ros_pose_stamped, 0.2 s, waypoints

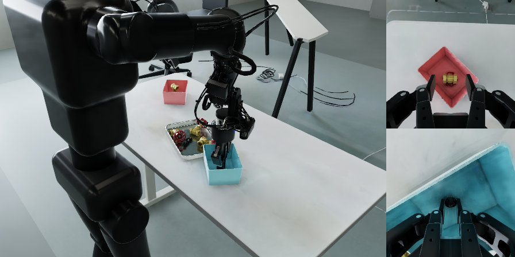R 334 -191 20, 1 0 -100, -92 -40 -1, 21. L 544 320 161, 55 0 -84, 1 -100 0, 52. Camera -324 -784 705, 57 63 -52, 75 -67 0
right_pose: {position: {x: 0.3336, y: -0.1908, z: 0.0202}, orientation: {x: -0.836, y: 0.549, z: -0.001, w: 0.003}}
right_gripper: {position: 0.0209}
left_pose: {position: {x: 0.5445, y: 0.3196, z: 0.1614}, orientation: {x: 0.958, y: 0.003, z: 0.287, w: 0.000}}
left_gripper: {position: 0.0524}

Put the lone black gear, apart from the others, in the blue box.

right_pose: {position: {x: 0.3331, y: -0.1912, z: 0.0198}, orientation: {x: -0.835, y: 0.551, z: -0.001, w: 0.002}}
right_gripper: {position: 0.0000}
left_pose: {position: {x: 0.5446, y: 0.3196, z: 0.1615}, orientation: {x: 0.958, y: 0.003, z: 0.287, w: 0.000}}
left_gripper: {position: 0.0534}
